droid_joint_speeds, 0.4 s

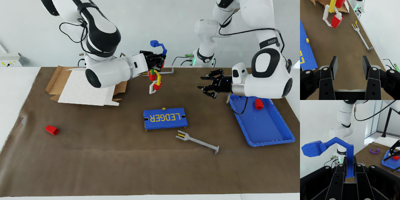R joints -15 23 43 -90 57 87 -109, 432 33 346, -63 73 -27, 76 65 0, 14. L joints -10 16 6 -95 -42 71 104, 479 232 225, -55 -62 -56, -83 38 40, 47. Camera 1041 -46 876, -58 3 -82, 2 100 2

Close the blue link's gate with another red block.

[-0.06, -0.39, -0.05, -0.28, 0.08, 0.21, 0.21, 1.00, 0.02, -0.11, 0.08, -0.12, 0.24, 0.13, -0.28, 0.45]
